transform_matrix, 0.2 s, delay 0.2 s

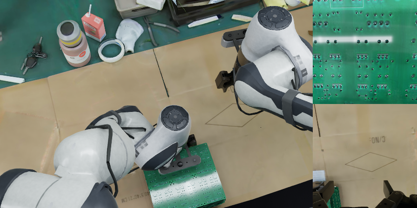R 450 -248 230, 0 0 -100, -7 -100 0, 88. L 362 -25 29, -1 0 -100, -1 100 0, 88. Camera 81 108 1266, 35 -10 -93, -28 -96 0
right matrix: 0.998 -0.069 -0.003 0.450 -0.069 -0.998 -0.003 -0.248 -0.003 0.003 -1.000 0.230; gripper: 0.088
left matrix: -1.000 -0.006 -0.005 0.362 -0.006 1.000 -0.001 -0.025 0.005 -0.001 -1.000 0.029; gripper: 0.088

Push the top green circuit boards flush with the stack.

right matrix: 0.998 -0.069 -0.003 0.450 -0.069 -0.998 -0.003 -0.248 -0.002 0.003 -1.000 0.230
left matrix: -1.000 -0.007 -0.009 0.351 -0.007 1.000 -0.001 -0.026 0.009 -0.001 -1.000 0.028
